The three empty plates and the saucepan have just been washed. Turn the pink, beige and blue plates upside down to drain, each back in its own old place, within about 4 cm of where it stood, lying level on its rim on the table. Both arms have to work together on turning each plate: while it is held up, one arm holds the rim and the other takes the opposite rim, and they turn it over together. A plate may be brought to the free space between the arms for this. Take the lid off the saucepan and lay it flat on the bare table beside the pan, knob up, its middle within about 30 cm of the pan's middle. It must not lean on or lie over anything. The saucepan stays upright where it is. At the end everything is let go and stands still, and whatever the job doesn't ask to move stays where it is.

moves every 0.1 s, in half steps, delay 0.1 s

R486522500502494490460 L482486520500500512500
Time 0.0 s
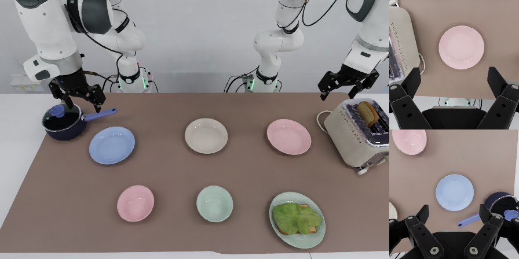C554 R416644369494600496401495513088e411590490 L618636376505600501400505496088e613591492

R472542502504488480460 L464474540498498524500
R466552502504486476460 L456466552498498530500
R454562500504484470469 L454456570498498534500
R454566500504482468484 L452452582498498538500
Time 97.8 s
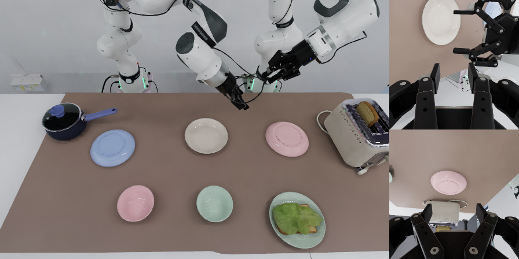C554 R552663399565576504484509598078e435595489 L568645408433574496426433493040e604591529

R398462513476474502500 L454582480494500510500
R398462511476474502500 L454582478494502510500
R398462509476474500500 L454584474494502510500
R398460509476474500500 L454586474496502508500
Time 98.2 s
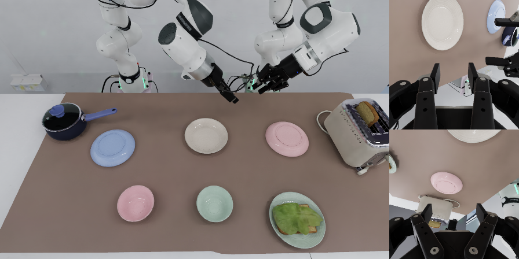C554 R539656400565576504470520593078e427592493 L562658406432573496427432493040e604590527

R400462509476476500500 L454584474496500508500
R400462509476476498500 L454584474496500508500
R402460511474474498500 L454584474496500510500
R402462509476474498500 L456584476494500510500
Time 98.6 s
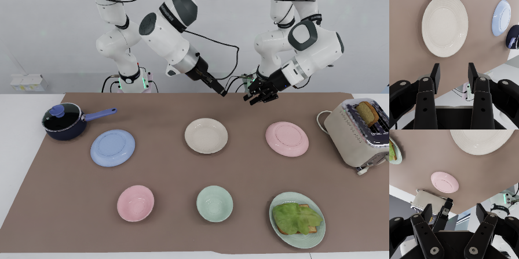C554 R525649400565576504457533584078e418589499 L555672403431573496428431493040e605589520

R402462509476476498500 L458588476494500508500
R402462509476476498500 L460590478496500508500
R404462509476476498500 L462588478496500508500
R404462509476474500500 L464590480496500508500
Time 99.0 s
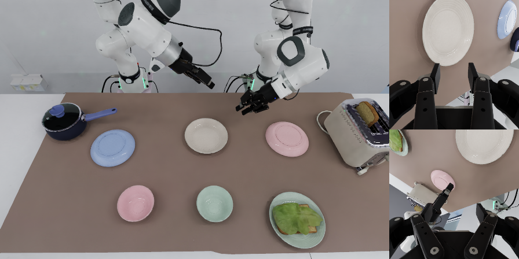C554 R514643401566575504448542574078e412588503 L550684402431572496428431494040e605589513

R404460509476474498500 L466590480496500508500
R410464507476476498500 L470586482496500508500
R430474506482484498500 L478564484496498508500
R440480506486486500500e476500530 L482556486496498506500
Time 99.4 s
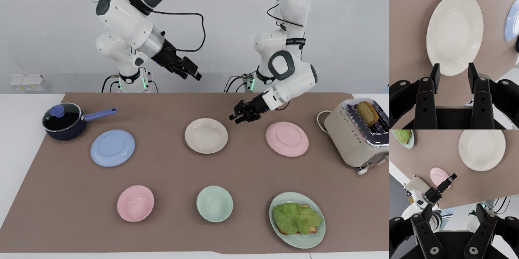C554 R503636401566575504439551561078e407588507 L545697400430571496429430494040e606589504

R448486506488488500500e482500526 L486546488496498506500
R450488502488490500500 L486540488494498506500
R456488500488492500500 L488536490494498506500
R464490502490492500500 L490532490496498504500
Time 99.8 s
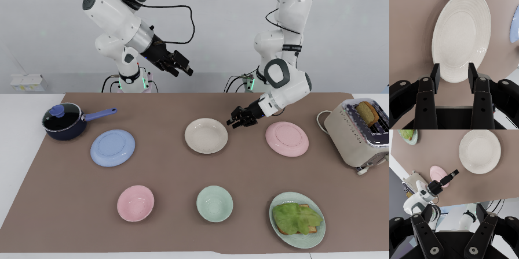C554 R496633402566575504436554554078e404588510 L544704400429571496430429494040e606590498

R468490504492494500500 L492528492496498504500
R470492502492496500500 L492522490496498504500
R470492500492496500500 L492520490494498506500
R468494500494496500500 L492520488494498506500
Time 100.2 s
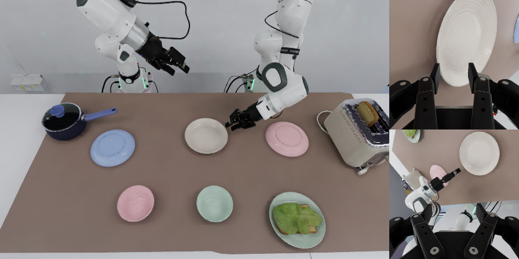C554 R494631402567575504434556550078e403588511 L543707400429571497430429494040e607591495

R468494500494496500500 L492520488494498504500
R472496500 L494516490496498504500
R478498498 L494508490496498504500
R482500498 L494504490496498506500
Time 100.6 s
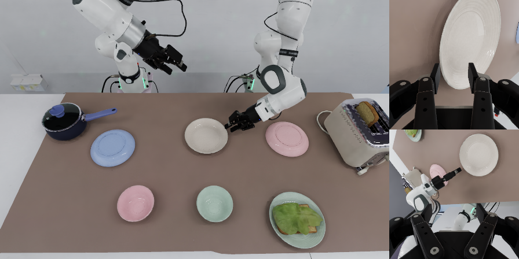C554 R492631403567574504433557548078e403588511 L542709400430571497429430494040e607591494

R484502498 L496500488494498506500
R484502498 L496500488494498506500
R484502498 L496500488494498504500
R486500500 L498502490
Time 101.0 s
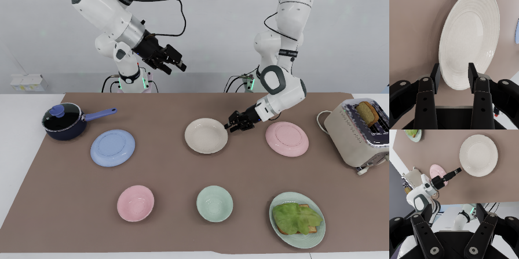C554 R491631402566575504433557548078e402588511 L542709399429570495430429495040e607591493

R490500502 L498502494
R496502504 L500500496
R500502504 L502500496
L502498496
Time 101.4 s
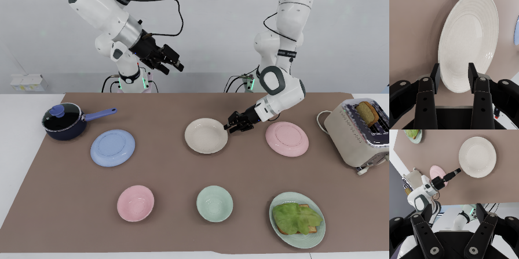C554 R490631402566575503433557548078e402588512 L542709399428570494431428495040e607591493

L502498498
hold
R504500498
hold
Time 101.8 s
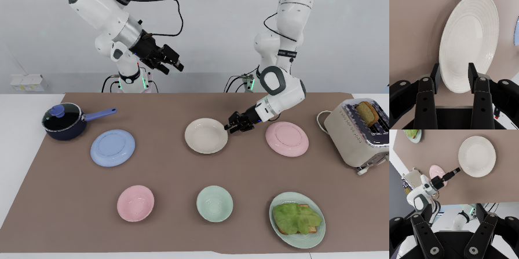C554 R490631403566575504433557548078e401588512 L542709399428570494431428495040e607591493

hold
R500500496
R500500496
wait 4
L496514500
L492528500
L490542500
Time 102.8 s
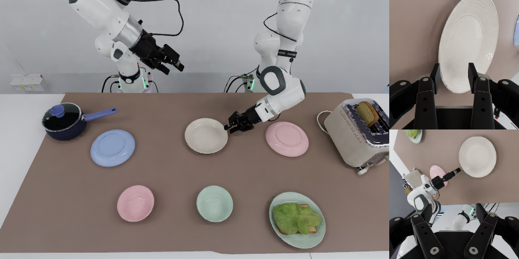C554 R490631402567575503433557547078e401588512 L541710399428569494431428495040e607592491

L490554500
L492544498
L484534496
L476520494
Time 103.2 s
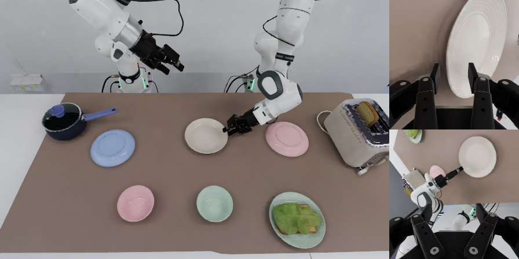C554 R490631402567575503433557548078e401588512 L541716399428569495431428495040e607593488

L470512494
L476508496
L478508496
L480508496
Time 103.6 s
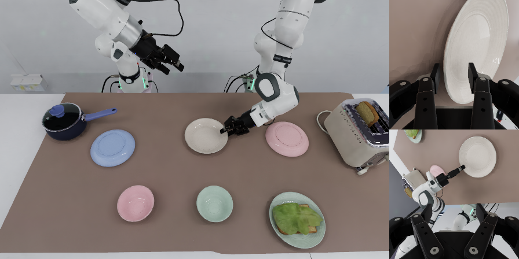C554 R490631402567575503433557548078e401588512 L538717399428569495431428495040e607593486

L478508496
L476508496
L474508496
L480506498
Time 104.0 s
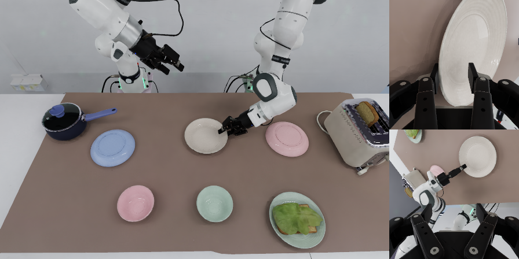C554 R490631402567575503433557548078e401588512 L535717398428569495431428496040e606594485

L486506498
L490506498
L494506498
L494504498
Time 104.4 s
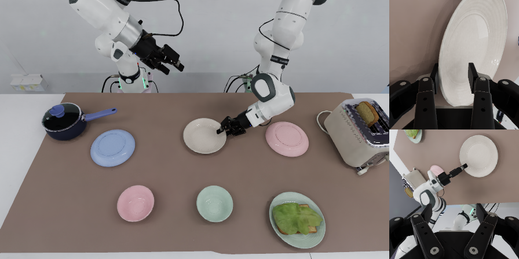C554 R490631402567575503433557548078e401588512 L534717398428569494431428496040e606594484

L494504498
L496504498
hold
hold
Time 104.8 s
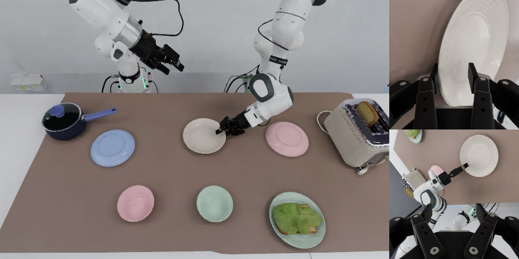C554 R490631402567575503433557548078e401588512 L533718398428569494431428496040e606594484

hold
hold
hold
hold
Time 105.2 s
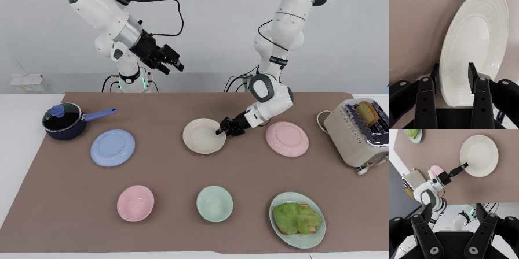C554 R490631402567575503433557548078e401588512 L533718398428569494431428495040e606594483

hold
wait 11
L500498502500500500460
L500498502500500500460
L500498502500500500461
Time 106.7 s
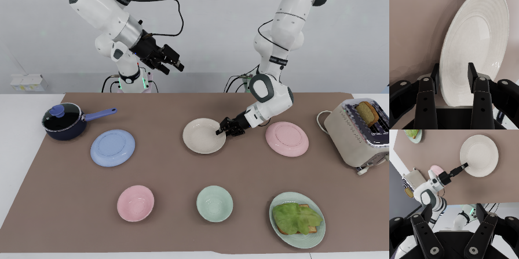C554 R490631402566575503433557548078e401588512 L533718398428569494431428495023e606594483

L500498502500500500477
L500498502500500500492
L500498502500500500494
L500498502500500500494
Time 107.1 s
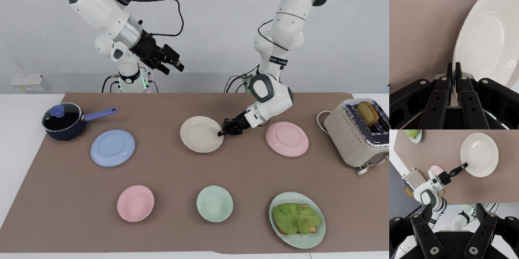C554 R490631402566575503433557548078e401588512 L533718398428569494431428495006e606594484

L500498502500500500494
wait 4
L502470502
L502442504
L506414508
L512398510
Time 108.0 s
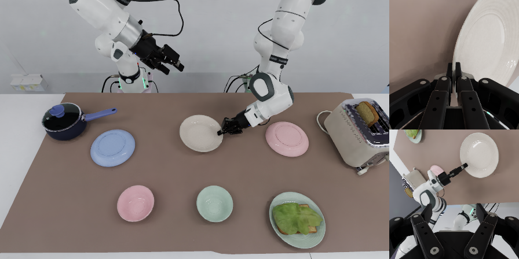C554 R490631402566575503433557548078e401588512 L532713398427568494432427494006e605593487

L520396516498502494494
R500490504494492500500 L526400524500502494494
R500482510486484498500 L532406530500500492494
R500474516480476498500 L536410534500500492494
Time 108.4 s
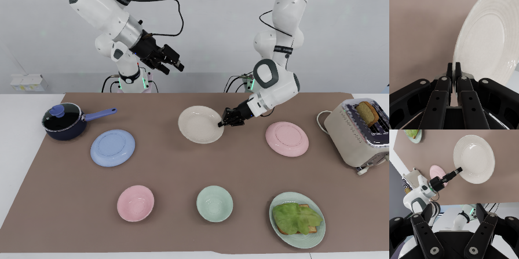C554 R490631403566575503433558546078e401588512 L532696399427568495432427494006e605590499

R500474514482480498500 L534438528500500492494
R504478518482478498500 L536440530498500492494
R510484522480476498500 L538438532500500492494
R516488526476472496500 L540428534500500492494
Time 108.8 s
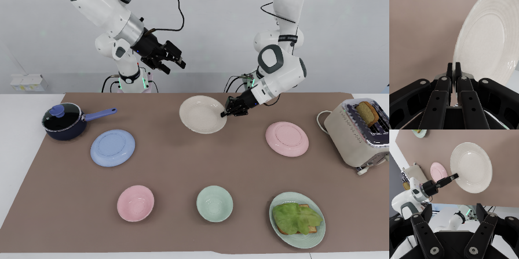C554 R492629404567575504429562533078e401588512 L534684403428569495431428494006e604589512

R512490522480478498500 L536444526500500492494
R512496520480476496500 L534438526498500492494
R512504518478474496500 L534434526498500492494
R514510518476472496500 L534426528498500492494
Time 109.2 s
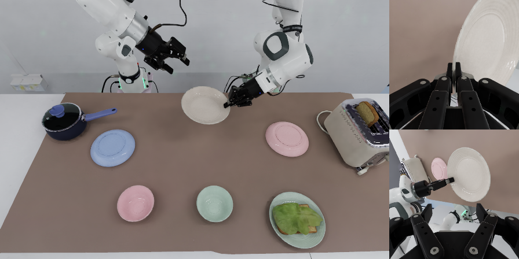C554 R495629405567575504426565521078e401588512 L536674406429570495430429494006e604589520

R510510514480478496500 L532442520498498492494
R512514514480478496500 L528432514498498492494
R514516512480476496500 L522426512498498492494
R518518512478472496500 L520414510500500492495
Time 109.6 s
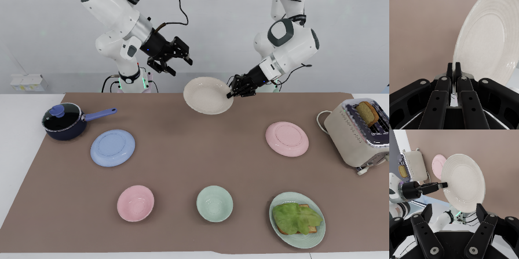C554 R497632406566575504425566507078e401588512 L539664410430571495429430494006e604591528

R514512510482478496500 L520432504498500494495
R508508508488486496500 L516428500
R502502504494492496500 L514426496
R500500504496494496500 L512420496
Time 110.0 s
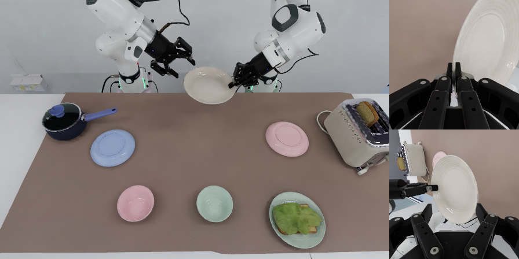C554 R499633407566575504425566497078e401588512 L539653412430572495428430495006e604592532

R498498504498496496500 L512432494
R498498504498496496500 L510438492
R498498504 L510450490
R500498504 L510456490
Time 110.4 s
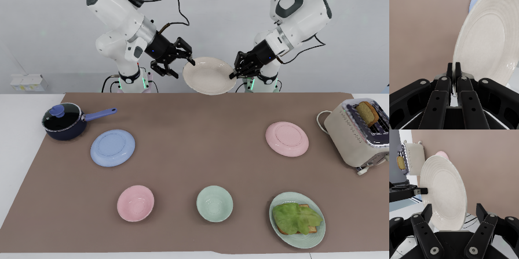C554 R499634407566575504425566495078e401588512 L538642413430572495429430495006e604592534

R502496506 L510460488
R502496506 L512466488
R502496506 L512472488
R500496504 L514478488
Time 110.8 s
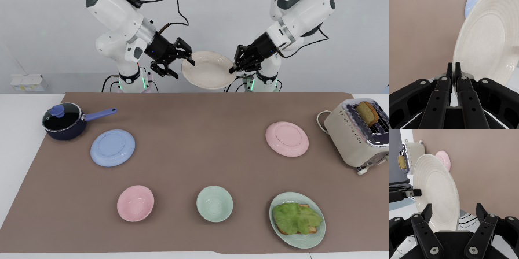C554 R499634407567574505426567495078e401588512 L537637413430572495428430495006e604592534

R500496504 L514480488
R498496504 L514480488
R498498504 L512480488
L514486486
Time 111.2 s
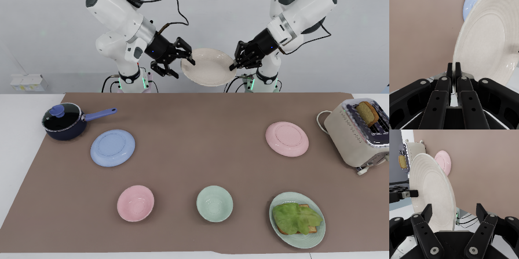C554 R499633407568574505427568495078e401588512 L537633413430572495428430495006e604592534

L514492486
L514498486
L516500486
L514500486
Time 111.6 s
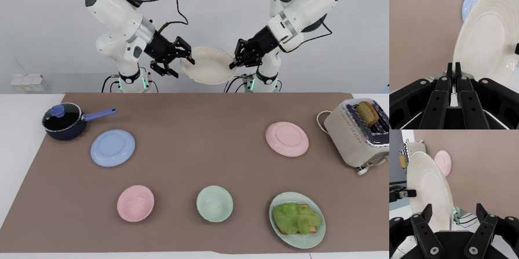C554 R499633408568573505427568495078e401588512 L537633413431572495428431495006e604592534

L512500488
L506500490
L500502494
L496502496
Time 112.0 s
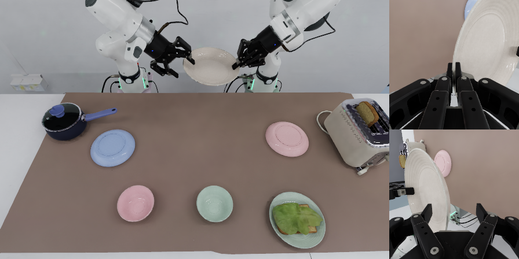C554 R499633408568573505427568495078e401588512 L539632412432573494427432495006e603592533

L494504496
L496504496
L496502496
hold
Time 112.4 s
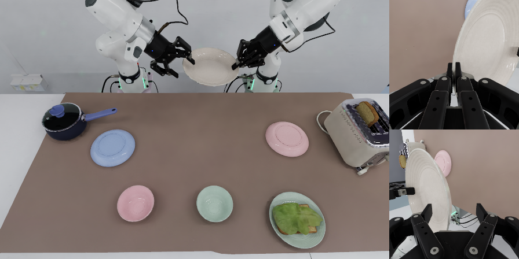C554 R499633408568573505427568495078e401588512 L539633411432573495427432495006e603592533

hold
hold
hold
hold
R500496496500498504460
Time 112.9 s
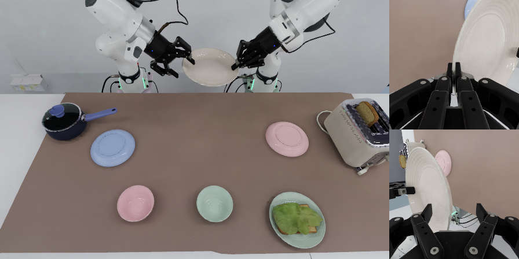C554 R499633408568573505427568495078e401588512 L538633411432573495427432495006e603592532

R500492494502498506460
R498488492502496510460
R498484490502496512460
R496486488502496512460
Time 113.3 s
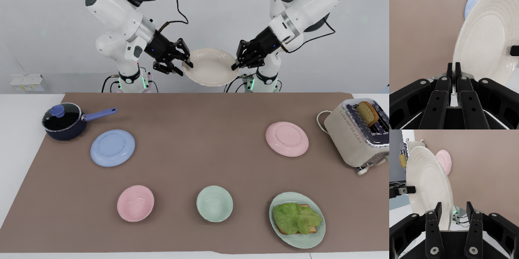C554 R499632408567574506427568494037e401588512 L538633411432573495427432495006e603592532

R498492484502498514463
R498500484504498512473
R500504482504500512488
R500504484520498512492 L502500504516500502495
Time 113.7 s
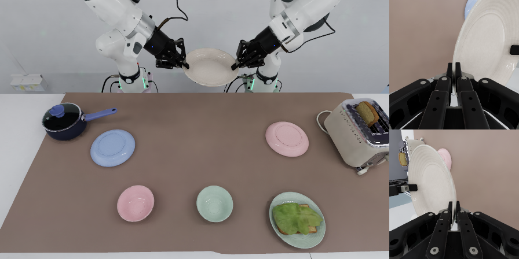C554 R499631408566574507426567493009e402588511 L538633411432573495427432495006e603591532

R500504486534498512492 L502500506532500502495
R502502486546498512492 L502498504546500504495
R504500480552498508492 L504498498554502504495
R506500478554500506493 L506496492558502506495
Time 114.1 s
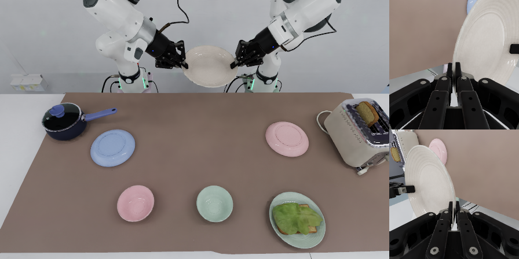C554 R498631410563575522423563506007e407588505 L538633414432573506427434482006e604591527

R506498478554500506493 L506496490558502506495
R506496480554500506493 L506494492558504508495
R504494482554500506493 L504492494558502508495
R504494484554498506493 L504490494558502508495
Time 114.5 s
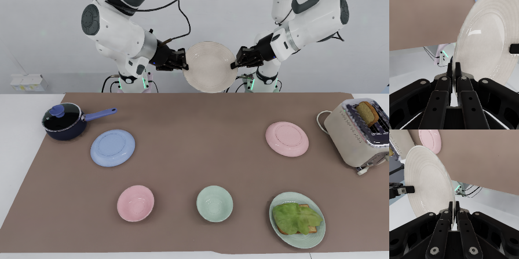C554 R499632410561566545421556525007e417591492 L538633415431566529429441462006e606589512

R502494484554498506493 L502490496558502508495
R500492484554498504493 L500488496558500510495
R498490484554498504493 L498486496560500510495
R498488484554498504493 L496486496560500512495
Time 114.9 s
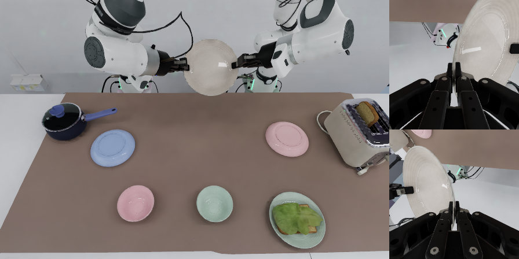C554 R499633411559554560420546538007e423595482 L539632416430557544429452449006e609590502

R496486484554498504493 L496484494560500512495
R496486484554500504493 L496484494560500512495
R496488486554500504493 L496484494560500512495
R496488486554500504493 L496484494560498512495
